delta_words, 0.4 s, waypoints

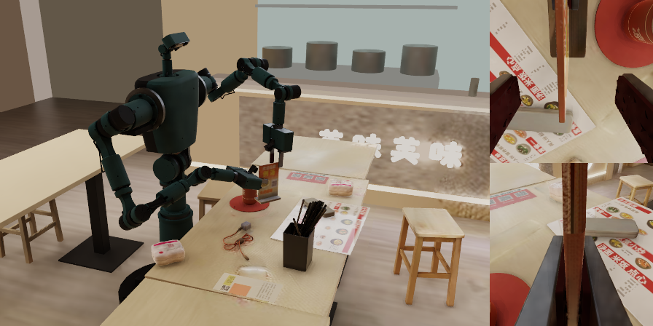R 77 707 1728, 80 32 51, 53 1 -85, 3. L 126 639 1761, -3 100 -1, -53 -1 85, 50. Camera 868, 0 34 94, 100 0 0

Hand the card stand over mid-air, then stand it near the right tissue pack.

R left 64 down 11 near 85 cw 8 close 3 L left 21 up 30 away 40 tipaway 0
